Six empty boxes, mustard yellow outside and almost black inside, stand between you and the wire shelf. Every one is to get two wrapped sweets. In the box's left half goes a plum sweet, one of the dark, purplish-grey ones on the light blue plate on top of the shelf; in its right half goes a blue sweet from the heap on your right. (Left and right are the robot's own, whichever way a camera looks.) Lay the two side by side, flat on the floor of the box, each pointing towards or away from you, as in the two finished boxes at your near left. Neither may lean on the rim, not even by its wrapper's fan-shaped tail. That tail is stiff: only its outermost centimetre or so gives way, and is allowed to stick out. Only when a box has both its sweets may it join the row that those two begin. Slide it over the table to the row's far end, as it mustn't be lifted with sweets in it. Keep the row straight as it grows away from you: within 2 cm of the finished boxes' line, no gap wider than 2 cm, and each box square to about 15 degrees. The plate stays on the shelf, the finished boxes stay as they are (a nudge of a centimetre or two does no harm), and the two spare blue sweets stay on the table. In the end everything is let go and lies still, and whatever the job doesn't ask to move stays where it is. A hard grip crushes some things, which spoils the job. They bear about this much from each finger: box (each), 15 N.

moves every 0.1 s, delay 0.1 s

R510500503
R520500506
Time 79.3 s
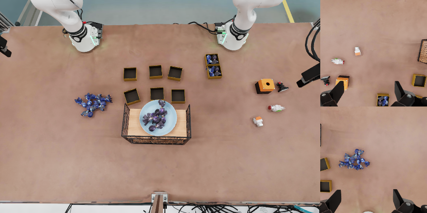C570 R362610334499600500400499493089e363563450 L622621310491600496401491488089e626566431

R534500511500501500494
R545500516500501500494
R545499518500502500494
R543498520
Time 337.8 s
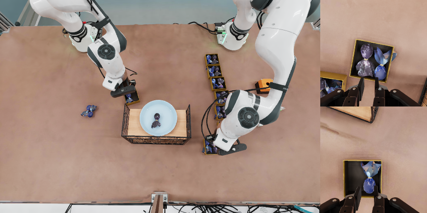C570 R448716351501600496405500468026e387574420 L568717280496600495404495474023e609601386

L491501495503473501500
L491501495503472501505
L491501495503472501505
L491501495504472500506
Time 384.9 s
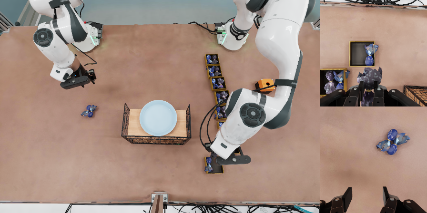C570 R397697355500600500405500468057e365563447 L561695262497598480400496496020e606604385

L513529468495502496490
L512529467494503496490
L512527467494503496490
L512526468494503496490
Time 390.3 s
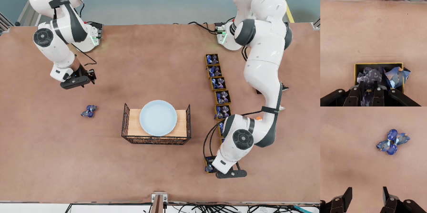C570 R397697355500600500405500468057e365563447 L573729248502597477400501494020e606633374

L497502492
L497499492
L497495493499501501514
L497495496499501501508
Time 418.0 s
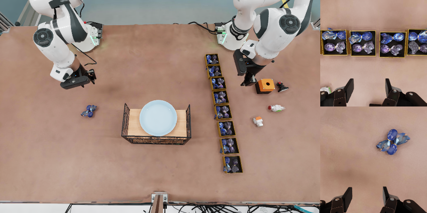C570 R397697355500600500405500468057e365563447 L606691355500600499494501600060e616564459

L499502498
L499502498
L499502498
L499502498
L499502498
L499502498
L499502498
L499502498
L499502498
L499501497
L499500497
L499499496
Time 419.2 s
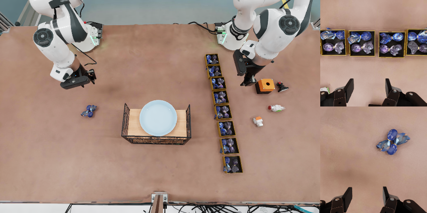C570 R397697355500600500405500468057e365563447 L606692356499600500494500600060e616564459

L500499496
L500499497
hold
hold
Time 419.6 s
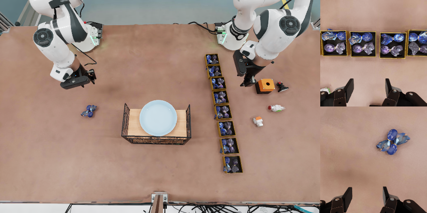C570 R397697355500600500405500468057e365563447 L606692355499600500494500600060e616563458

done
